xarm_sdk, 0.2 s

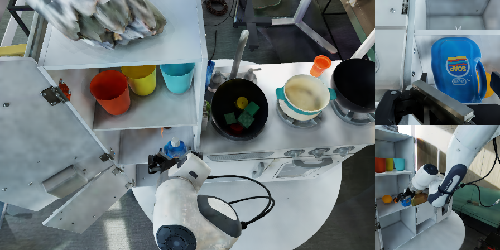R 638 240 -29, 73 6 -68, -6 100 1, 81. Camera 364 201 682, 45 1 -89, 1 -100 0
arm.set_servo_cartesian([638.3, 240.0, -28.6, 178.9, 47.5, -177.1])
arm.set_gripper_position(788)

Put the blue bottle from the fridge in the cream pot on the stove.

arm.set_servo_cartesian([642.3, 243.1, -22.7, 179.7, 48.0, -175.8])
arm.set_gripper_position(792)
